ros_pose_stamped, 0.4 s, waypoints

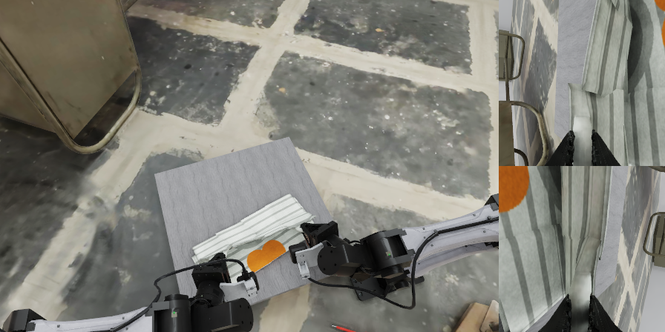R 154 -119 156, 81 31 -50, 50 8 86, 11. L 123 111 194, 82 -36 -44, -49 -5 -87, 12. Camera -118 107 939, 53 -15 -83, -27 -96 0
right_pose: {position: {x: 0.1542, y: -0.1188, z: 0.1564}, orientation: {x: 0.526, y: 0.688, z: 0.427, w: 0.260}}
right_gripper: {position: 0.0114}
left_pose: {position: {x: 0.1226, y: 0.1114, z: 0.1941}, orientation: {x: -0.549, y: 0.649, z: -0.474, w: 0.230}}
left_gripper: {position: 0.0116}

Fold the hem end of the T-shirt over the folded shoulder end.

right_pose: {position: {x: 0.1502, y: -0.1194, z: 0.1561}, orientation: {x: 0.518, y: 0.692, z: 0.431, w: 0.257}}
right_gripper: {position: 0.0000}
left_pose: {position: {x: 0.1146, y: 0.1103, z: 0.1875}, orientation: {x: -0.560, y: 0.640, z: -0.472, w: 0.233}}
left_gripper: {position: 0.0000}
